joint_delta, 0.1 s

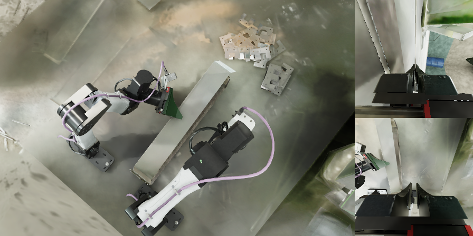R joints -10 85 110 -87 -6 -10, 275 -206 323, 49 2 -87, 3 -100 -1, 13. L joints -6 101 31 43 56 -58, 310 -20 92, 41 -87 -27, -2 -30 95, 2. Camera 98 -190 1333, 16 13 -98, 63 -78 0

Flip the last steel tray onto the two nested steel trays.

R500500500500500500499 L500539470552511503498
